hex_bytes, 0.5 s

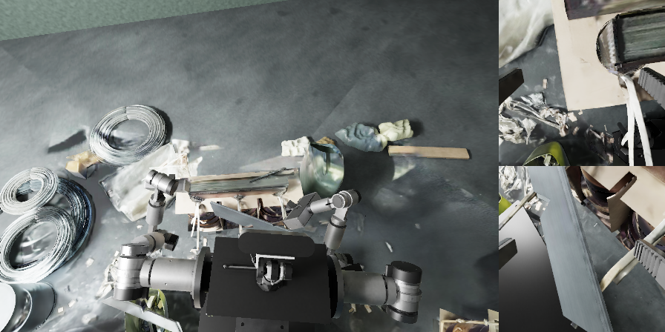R 147 1105 364, -53 84 10, 59 28 76, 92. L -316 1129 493, 2 96 26, 100 -1 -6, 92. Camera 1255, 1 88 48, 100 -1 0

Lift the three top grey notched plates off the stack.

8BB625B7176E38C51F000800800800800800800000
